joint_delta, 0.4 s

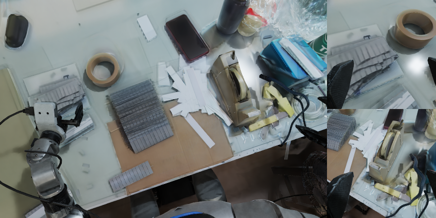R joints 45 -66 -81 -4 44 47 85, 160 -350 234, 70 42 -57, 47 -88 -7, 82. L joints -35 42 9 -5 -23 65 -29, 396 209 99, 79 -33 -52, -35 -93 5, 82. Camera 157 1 837, 19 -6 -98, -31 -95 0

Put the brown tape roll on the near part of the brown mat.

L407431391601363422745500
